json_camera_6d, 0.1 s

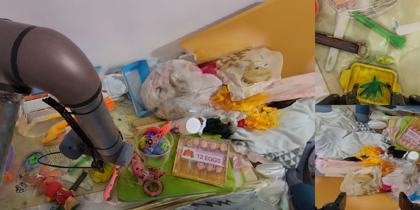R 527 -235 744, -10 31 94, -97 18 -16, 88. L -219 244 1102, 0 74 67, 18 -66 73, 48. Camera 964, 0 -74 -67
{"right": {"position": [0.527, -0.235, 0.744], "rotation": [0.217, 0.933, -0.288, -0.971, 0.177, -0.160], "gripper": 0.088}, "left": {"position": [-0.219, 0.244, 1.102], "rotation": [-0.983, -0.123, 0.136, 0.183, -0.658, 0.730], "gripper": 0.048}}

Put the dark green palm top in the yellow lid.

{"right": {"position": [0.527, -0.235, 0.744], "rotation": [0.217, 0.933, -0.288, -0.971, 0.177, -0.160], "gripper": 0.088}, "left": {"position": [-0.219, 0.255, 1.114], "rotation": [-0.983, -0.122, 0.136, 0.183, -0.658, 0.730], "gripper": 0.008}}
